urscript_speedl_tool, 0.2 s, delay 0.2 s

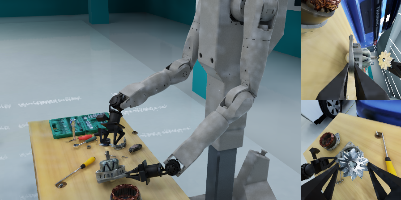R -198 754 1477, -18 69 -70, -83 27 48, 74. L -103 867 1374, -97 23 10, -19 -92 35, 14. Base. Camera 926, 0 34 94, 100 0 0

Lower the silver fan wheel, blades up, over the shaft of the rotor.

speedl(in_tool([0.000, 0.000, 0.000, 0.00, -0.01, 0.01]), a=5) # right
rq_move(160) # right
speedl(in_tool([0.000, 0.000, 0.000, 0.00, 0.00, 0.00]), a=5) # left
rq_move(255) # left
set_base([0.000, 0.000, 0.00])
